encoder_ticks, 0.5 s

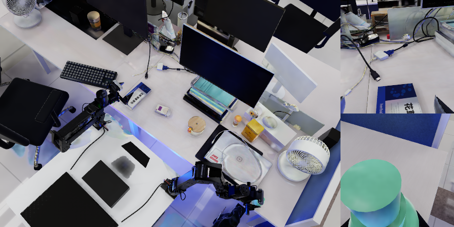R joints -57 107 38 44 2 3, 248 -685 46, 46 -77 -45, -86 -51 0, 46. L joints 0 2 1 -4 5 4, 245 287 144, 99 -9 -12, -10 -99 -4, 88. Camera -294 -482 1535, 37 29 -88, 66 -75 3
1401,3271,2475,2552,2069,2086,46,2049,2066,2054,2007,2110,2090,88

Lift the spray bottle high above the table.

1371,3093,2526,2334,1976,2042,1,2049,2066,2054,2007,2110,2090,88
